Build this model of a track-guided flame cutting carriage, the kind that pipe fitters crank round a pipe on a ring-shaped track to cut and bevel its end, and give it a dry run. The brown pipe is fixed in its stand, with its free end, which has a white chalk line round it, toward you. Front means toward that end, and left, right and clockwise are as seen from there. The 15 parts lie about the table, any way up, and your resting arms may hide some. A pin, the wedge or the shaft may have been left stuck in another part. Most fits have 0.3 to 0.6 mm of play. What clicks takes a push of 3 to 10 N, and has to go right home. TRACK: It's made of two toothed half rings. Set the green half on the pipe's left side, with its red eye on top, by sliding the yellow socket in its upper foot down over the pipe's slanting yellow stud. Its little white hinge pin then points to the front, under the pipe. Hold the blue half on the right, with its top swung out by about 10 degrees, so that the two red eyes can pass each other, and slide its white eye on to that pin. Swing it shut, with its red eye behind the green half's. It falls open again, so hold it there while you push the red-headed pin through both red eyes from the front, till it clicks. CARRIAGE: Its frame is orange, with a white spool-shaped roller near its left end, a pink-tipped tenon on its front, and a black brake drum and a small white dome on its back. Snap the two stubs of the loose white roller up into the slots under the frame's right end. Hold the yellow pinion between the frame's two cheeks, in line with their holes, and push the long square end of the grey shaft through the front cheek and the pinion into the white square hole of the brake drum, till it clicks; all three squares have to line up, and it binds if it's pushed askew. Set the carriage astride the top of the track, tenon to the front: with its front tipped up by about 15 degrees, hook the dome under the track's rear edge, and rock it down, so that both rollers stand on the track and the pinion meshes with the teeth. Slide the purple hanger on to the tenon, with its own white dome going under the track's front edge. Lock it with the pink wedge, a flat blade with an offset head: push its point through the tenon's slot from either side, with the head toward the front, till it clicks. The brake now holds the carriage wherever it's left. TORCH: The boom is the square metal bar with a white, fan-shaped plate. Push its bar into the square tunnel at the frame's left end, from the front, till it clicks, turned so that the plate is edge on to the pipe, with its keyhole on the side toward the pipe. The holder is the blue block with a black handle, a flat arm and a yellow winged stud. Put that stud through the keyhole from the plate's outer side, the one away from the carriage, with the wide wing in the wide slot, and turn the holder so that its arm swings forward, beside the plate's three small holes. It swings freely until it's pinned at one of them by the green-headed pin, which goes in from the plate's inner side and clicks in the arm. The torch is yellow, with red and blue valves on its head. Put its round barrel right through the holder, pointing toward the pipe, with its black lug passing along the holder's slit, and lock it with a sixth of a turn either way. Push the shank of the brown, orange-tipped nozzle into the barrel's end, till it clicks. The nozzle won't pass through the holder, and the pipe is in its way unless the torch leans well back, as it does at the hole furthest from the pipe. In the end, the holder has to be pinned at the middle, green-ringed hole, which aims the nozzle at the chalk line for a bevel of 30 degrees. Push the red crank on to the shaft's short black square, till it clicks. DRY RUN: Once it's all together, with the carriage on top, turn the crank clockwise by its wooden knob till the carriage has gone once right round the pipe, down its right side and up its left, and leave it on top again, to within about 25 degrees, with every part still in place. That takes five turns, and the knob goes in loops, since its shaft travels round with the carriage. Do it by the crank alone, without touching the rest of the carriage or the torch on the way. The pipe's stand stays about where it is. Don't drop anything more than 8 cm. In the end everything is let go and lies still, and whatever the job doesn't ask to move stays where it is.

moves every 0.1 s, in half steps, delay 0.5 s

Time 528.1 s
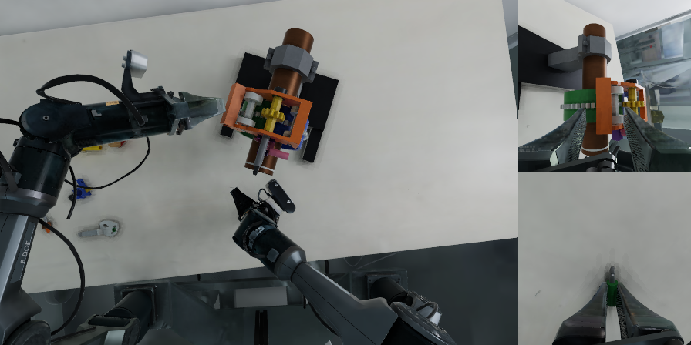C588 R497675226499600501560501420011 L483614279585546526551415484045

hold
R499496501
R499496501
hold
R497486500
R497476500
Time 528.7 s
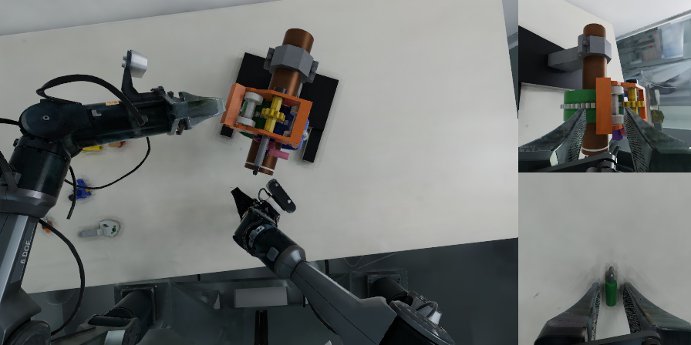C588 R497676226500600500560500420028 L483614279585546526551415484045

R499466499
R500460500
R499456501
R499456501
R499468501
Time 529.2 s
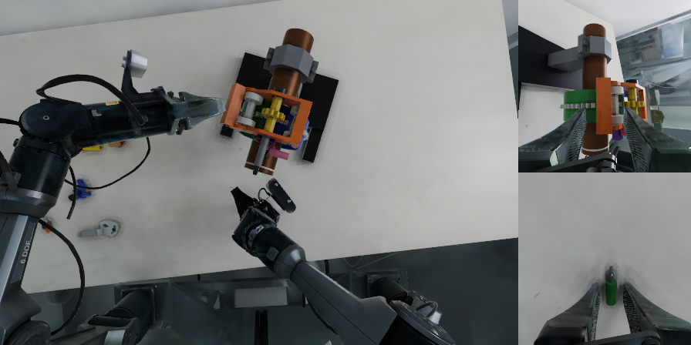C588 R497675226501600500559499420028 L483614279585546526551415484045

R499480501
R499490501
R499492501
R499492501
R499496501
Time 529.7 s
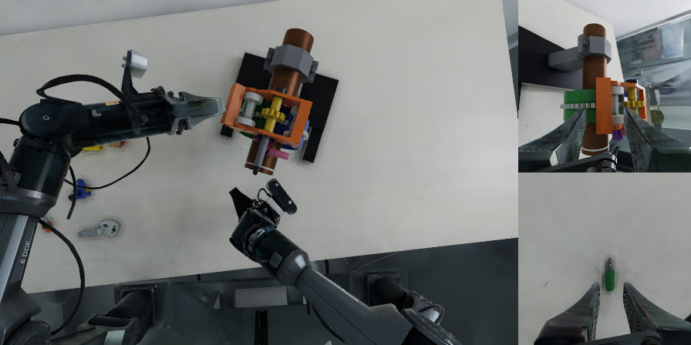C588 R497669226501600499560499420028 L483614279585546526551415484045

hold
hold
hold
L482492493501500504500
L466486486504502507500
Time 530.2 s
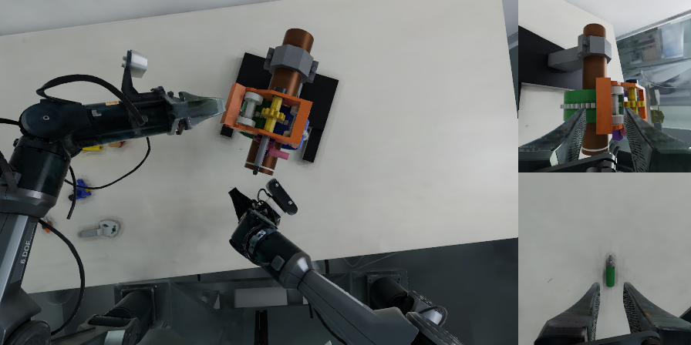C588 R497667226501600500560499420028 L483614279585546526551415484045

L448500479510508521500
L436516476516514533500
L435538477518518541500
L436550482518522544500
L436556484517524542500
L435558486517524542500
L432558489516526541500
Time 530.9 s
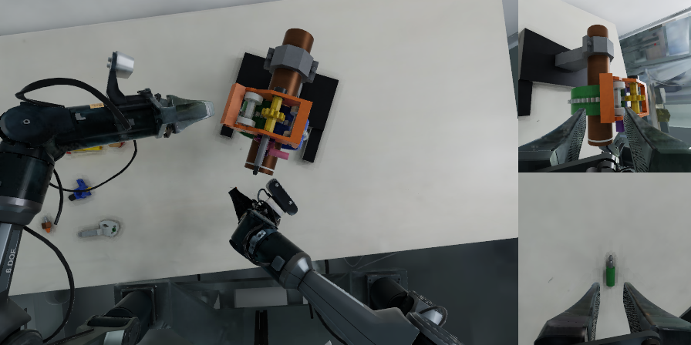C588 R497667226500600500560500420028 L477614278582550527556419480045

L431560490514526542500
L428562490511528542500
L426564491508528542500
L449546494506520528500
L448544496504520527500
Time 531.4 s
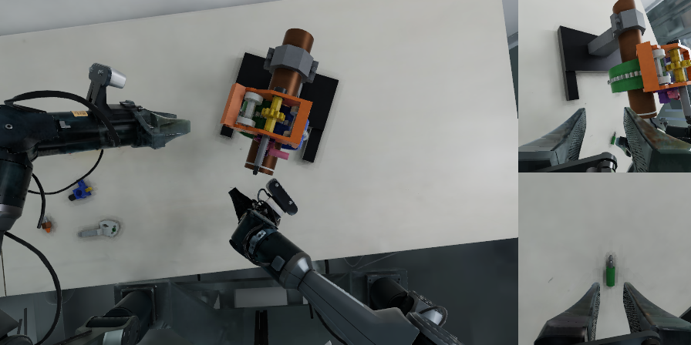C588 R497667226500600500560500420028 L463623274568569522572442461045

L441548494504524530500
L453542496501518524500
L445544496501520527500
L436546496503524531500
L449538497501520524500
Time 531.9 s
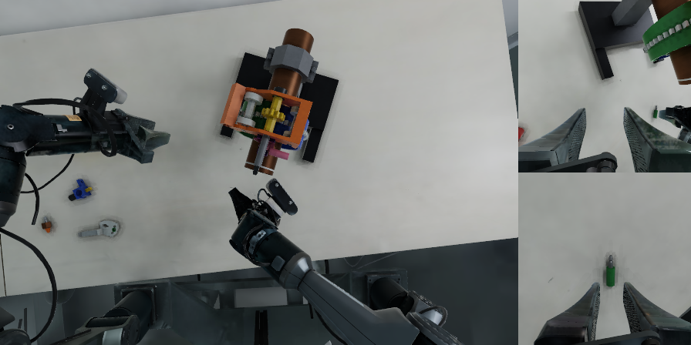C588 R497667226500600500560500420028 L449633273552584518575466443045

L442540499501522527500
L435544497501526530500
L449534500501520524500
L442536499500522525500
L432542500500526528500
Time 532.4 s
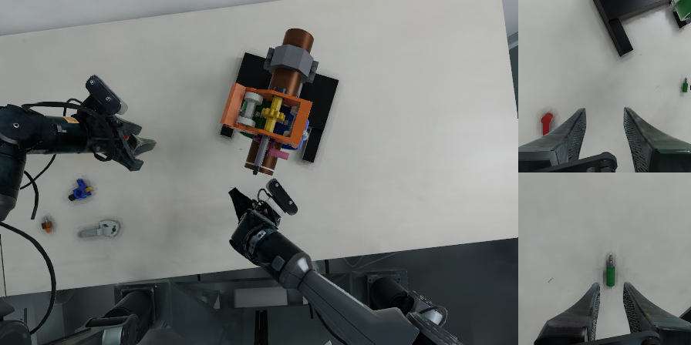C588 R497667226500600500560500420028 L438640271538592513570481431045

L446534503500520523500
L439536501500524525500
L431538501500528528500
L445530501500522523500
L439534501497524523500
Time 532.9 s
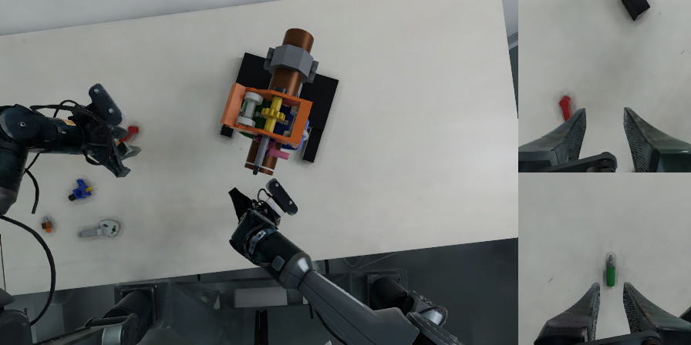C588 R497667226500600500560500420028 L427646270524597508559492420045

L432536500496530527500
L419540501494536531500
L412542503496540533500
L439530504497526523500
L445528504497526520500
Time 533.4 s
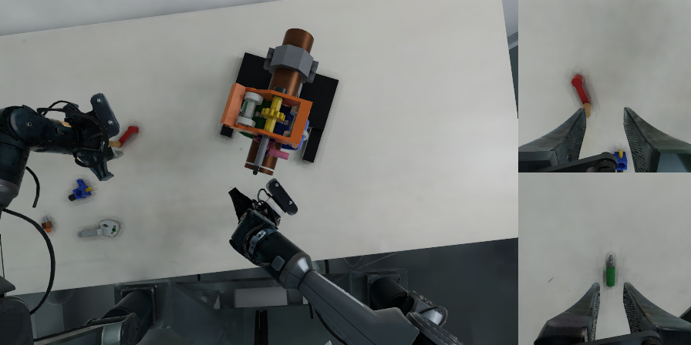C588 R497667226500600500560500420028 L415652270509600504545500411045

L449528506497524520500
L449528506496526518500
L462522504497518514500
L469520503497514511500
L472518503499514510500
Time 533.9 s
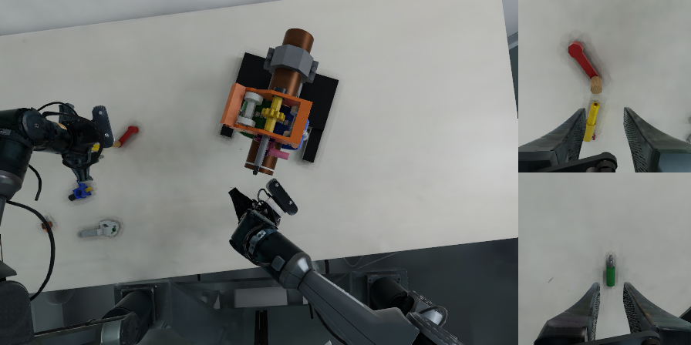C588 R497667226500600500560500420028 L401658270492600501523503403045

L473520504499514510500
L475518503497512508500
L476516504499510507500
L479516504499510507500
L479516504499510507500
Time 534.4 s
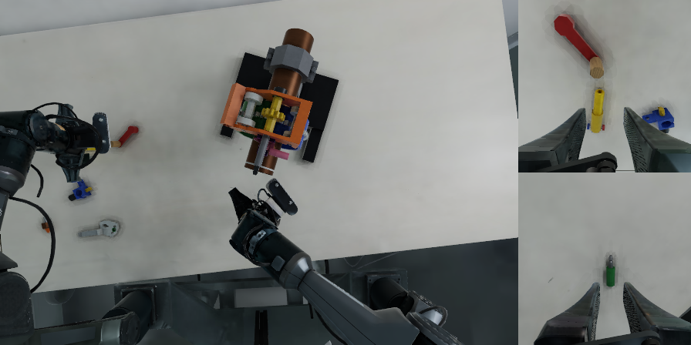C588 R497667226500600500560500420028 L394661270483599501510503401045

L480516503499510507500
L486514503500506506500
L490512501
L494510503
L496508501
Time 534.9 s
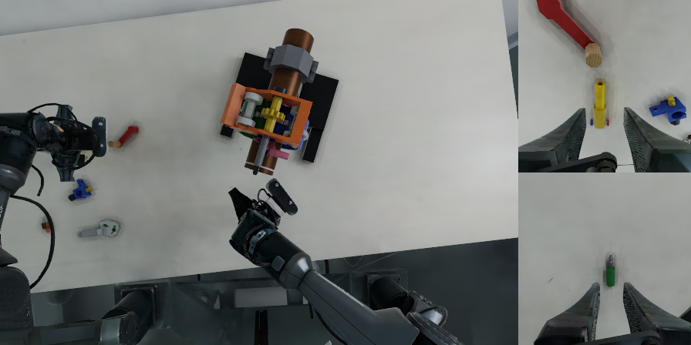C588 R497667226500600500560500420028 L390663271478598501502502400045

L496508501
L496508501
L497508500
L497504500
hold
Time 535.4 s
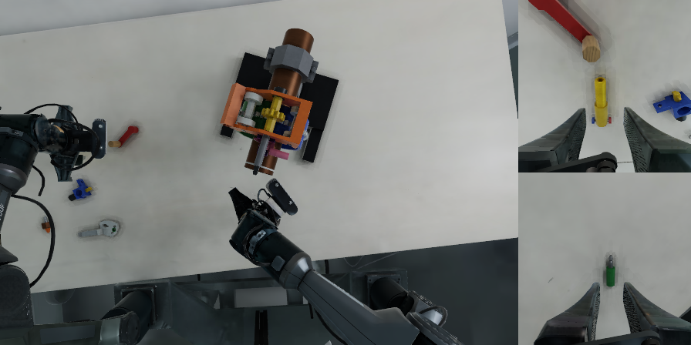C588 R497667226500600500560500420028 L388664271476597502499502400045

hold
hold
hold
L503510503
L503520506499502501500
L504528507
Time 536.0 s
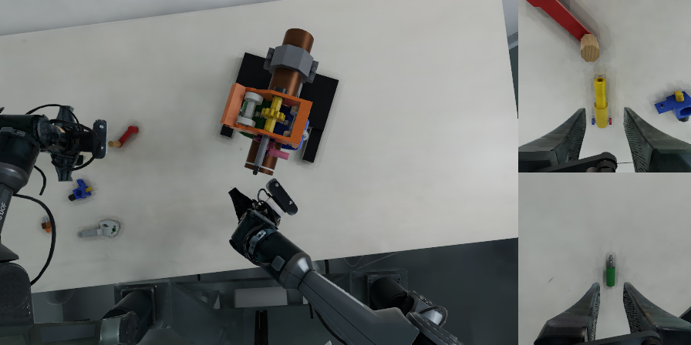C588 R497667226500600500560500420028 L387665271476597502498502400045

L506530508
L503526508
L501524507
L501516504
L500514503
L499514501
L499516501
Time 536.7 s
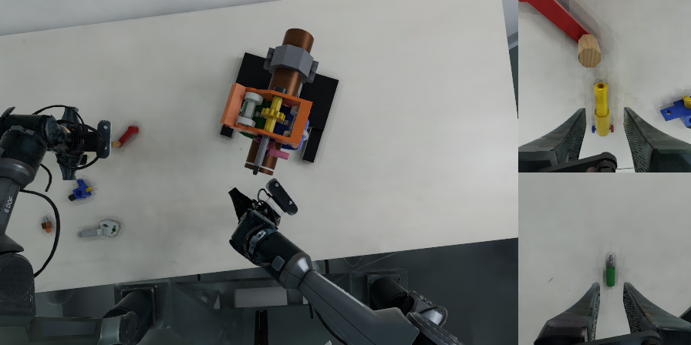C588 R497667226500600500560500420028 L387669272475597501498500400045

L500510500
L500508500
L500506500
L500506500
L499508499
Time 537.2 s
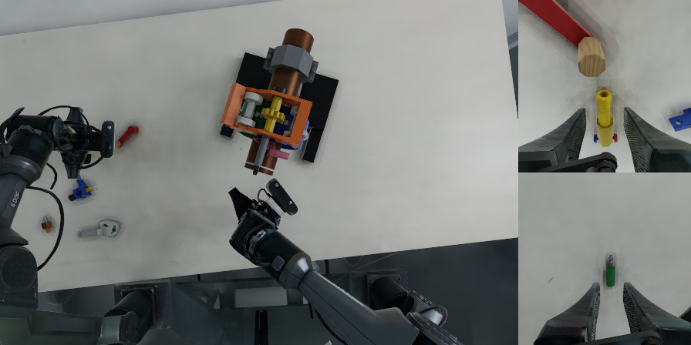C588 R497667226500600500560500420028 L387673273475597502497501400045

L499506499
hold
hold
hold
L501500499499498501460
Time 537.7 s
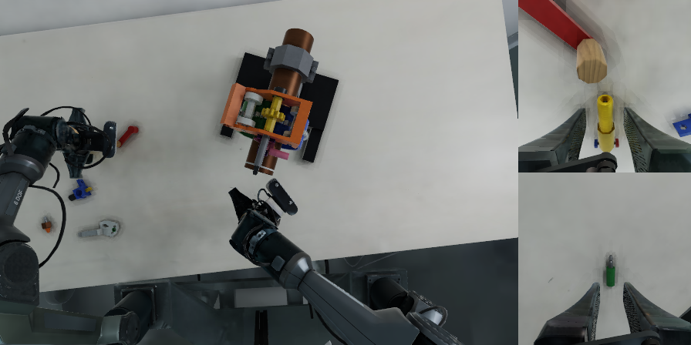C588 R497667226500600500560500420028 L386675273475597502496501400045

L501500499499498501460
L501500499500500500471
L501500501500500500485
L501500501500500500485
L503500500499500499485
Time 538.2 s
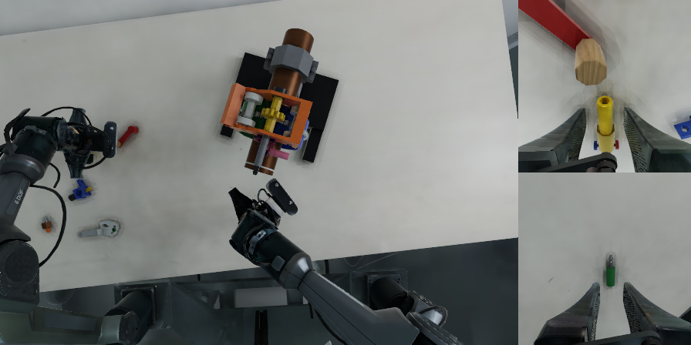C588 R497667226500600500560500420028 L386675273475597502497501400038

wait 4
R517508494508486503518 L500484500
R535514490514472506518 L500468500
R537512492521460510509 L501454499
R528506497524456513500 L503440503
R516498501525458514500 L517424506508506497490
R507494501525460514500 L533414504514510494490
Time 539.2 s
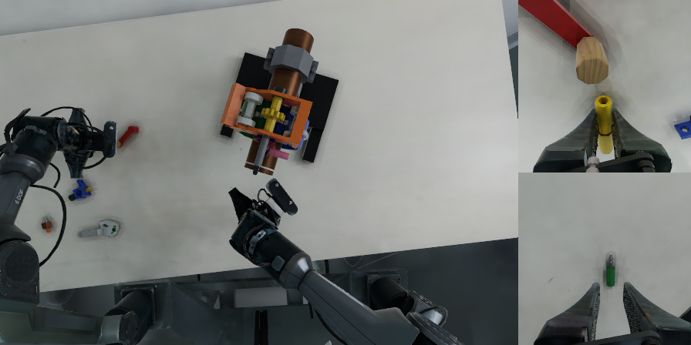C588 R497667226500600500560500420028 L386675273475597502497501400016

R501494501520468511500 L534422503516512493490
R499492499517470511500 L542426494517508489490
R499492499517472511500 L545428486517506486490
R499490499520470511500 L550422482520504483490
R499494499514478509500 L537440489516502487490
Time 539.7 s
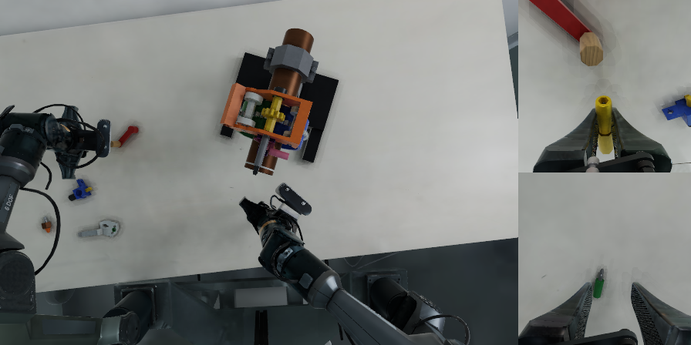C588 R504668226491599514576515436046 L387667272475597502497501400016

R494490497517474509500 L538442487520496483490
R493486496520468511500 L542436480523490477490
R493488496518472510500 L535446482520490480490
R489484494520468511500 L533448484523486477490
R486480494523464514500 L528448483524480473490
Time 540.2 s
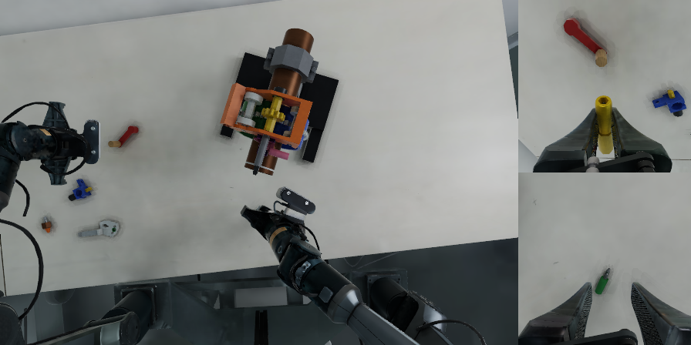C588 R504666228480595523584529454046 L394652272483597515493514401016

R482476490527460516500 L530448484525474469490
R479474490530458518500 L530448490527470468490
R475472489530458518500 L527454493527468468490
R472470489531456517500 L525460494525466466490
R465472490531456517500 L524464496521464465490
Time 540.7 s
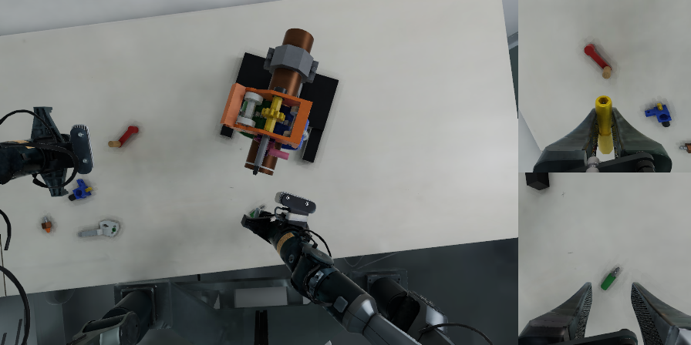C588 R503663228468590530588540473046 L401642268495596526503526404016

R460472489531458517500 L524466499520464463490
R443484500531458514500 L524468501517462463490
R431496515531460511500 L524472501517462463490
R449504514521472507500 L524476504516462462490
R470502510513484504500 L524478504513464462490
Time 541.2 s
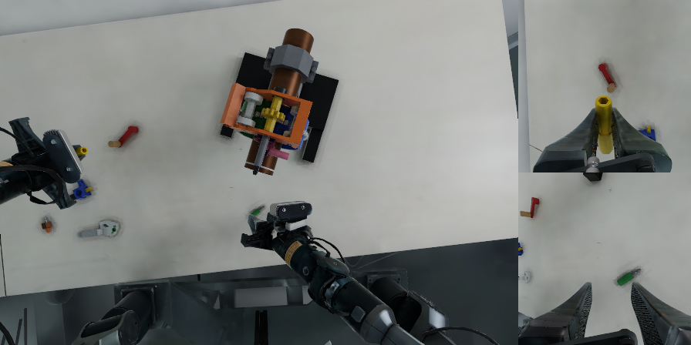C588 R499659228451580535585552502046 L407635265508592539525536410016

R487500504507494501500 L525480506511464460490
R493500504 L527484504510464459490
R494500503 L530488504506464458490
R494500503 L533490507503466458490
R496500501 L538494507500466458490
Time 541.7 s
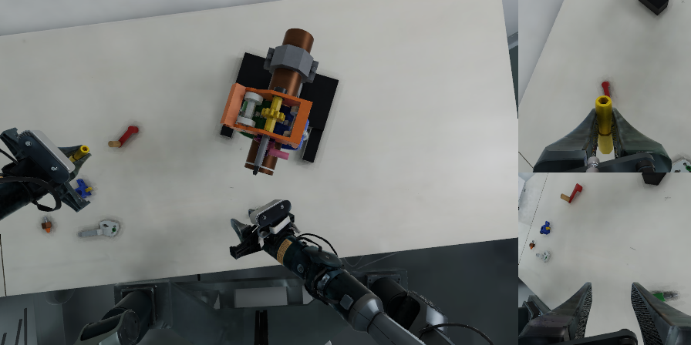C588 R488656228434568533575556535046 L413631264520584551557533424016

R496498501 L542500506499468456490
L552506504496472456490
L562510503492476455490
L571518500487480456490
L578526496482482456490
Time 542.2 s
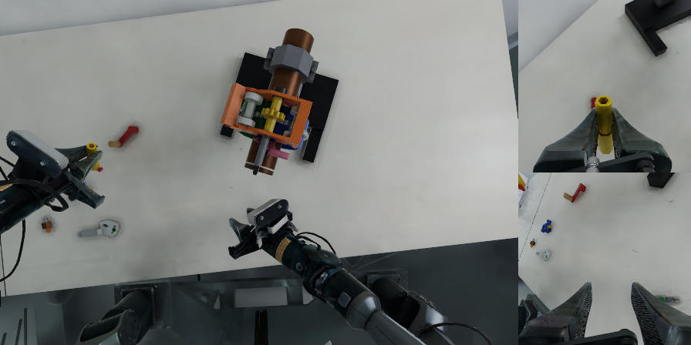C588 R487656229434567534575555538046 L420631264530576558579515440016

L555520496486486469490
L557522492484490473490
L564524490483494475490
L568528486482496473490
L574530480480498475490
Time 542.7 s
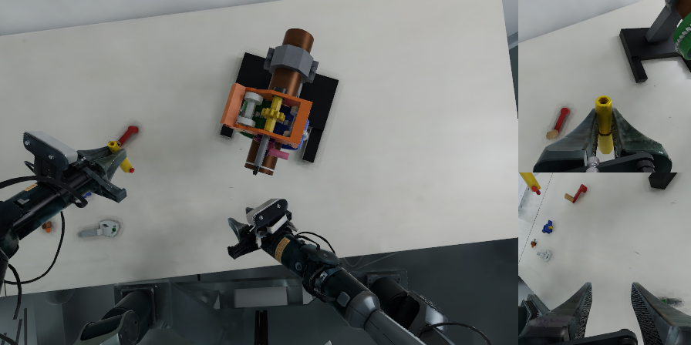C588 R487656229433567534574555538046 L430633264540570559588490453016

L576530475479500476490
L581532470477502477490
L557522477483502483490
L555522473483504486490
L562524466480506486490
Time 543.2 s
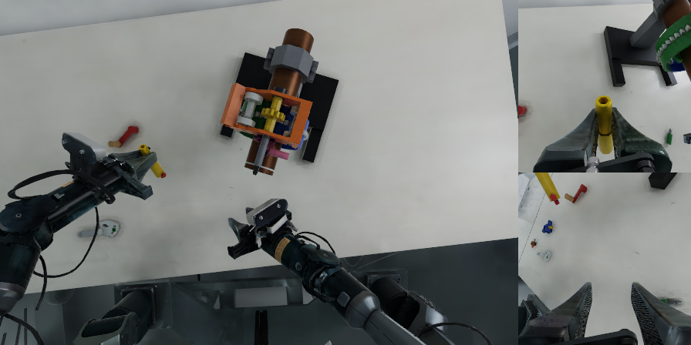C588 R487656229433567534574555538046 L445639262551568553585466461016

L575528456479508484490
L558520465482506487490
L557520460483508489490
L558520459483510489490
L559522455482510490490
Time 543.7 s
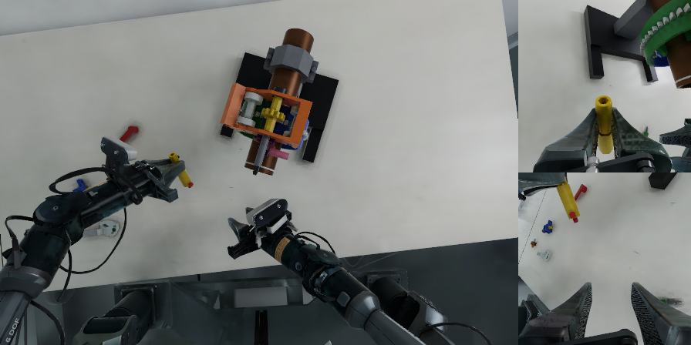C588 R487656229433567534574555538046 L457645258559568544580453464016

L552518459482510490490
L542514463486508491490
L535510468487506493490
L530506470490504493490
L525504475492504494490
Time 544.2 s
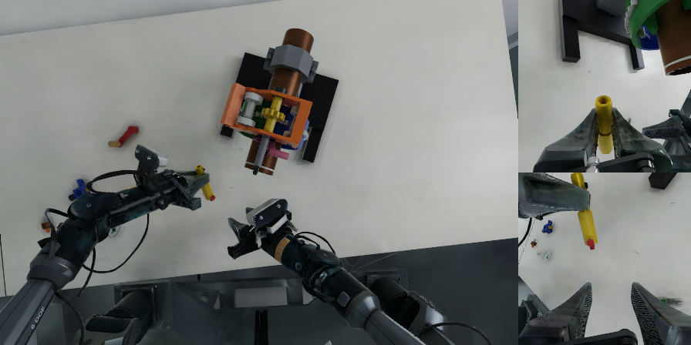C588 R487656229433567534574555538046 L470651250567568530574443465016

L521504479493504496490
L518504479493504496490
L518504479493504496490
L518502479493502496490
L517502480493502496490
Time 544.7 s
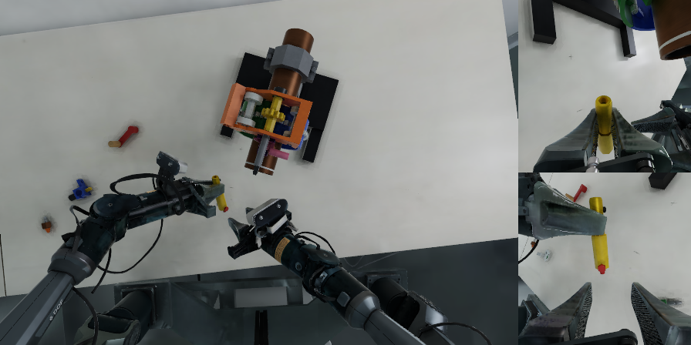C588 R487656229433567534574555538046 L477654244570568521571438465016

L511500486494502494490
L507498490496500496490
L506498492
L506496492
L506496492
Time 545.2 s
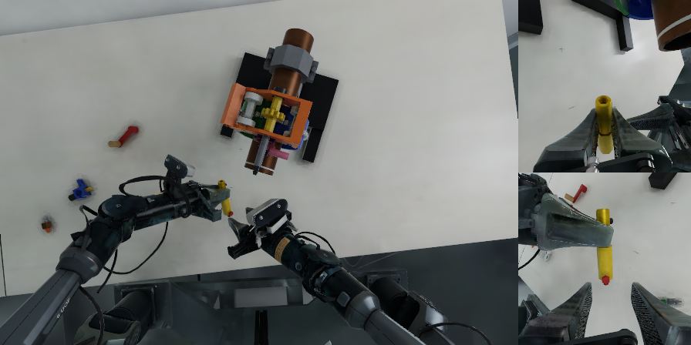C588 R487656229433567534574555538046 L480655241571568517569437465016

L504496493
L504496496
L503496497
hold
hold
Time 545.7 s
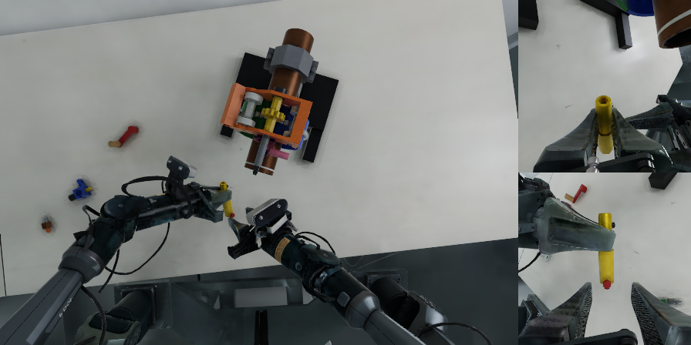C588 R487656229433567534574555538046 L481656240571568516569436466016

hold
hold
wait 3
R496496499501496499500
R490492496503494497500
R484502501503496497500
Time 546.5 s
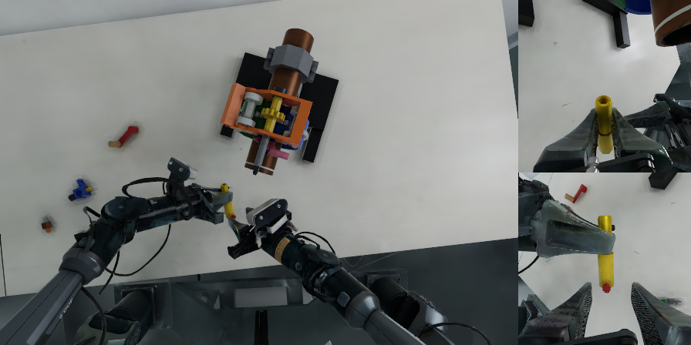C588 R487656229433567534574555538046 L481655240572567516568435467016

R483514506
R489516503
R490516504
R487514504
R487510504
R487508504
R487508504
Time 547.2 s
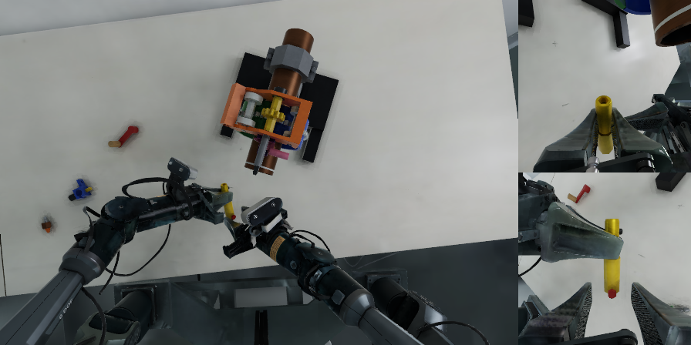C588 R484656230433566533574554540046 L481655240572567516568435467016

R486510503
R489508503
R490506501
R493504501
R493504501
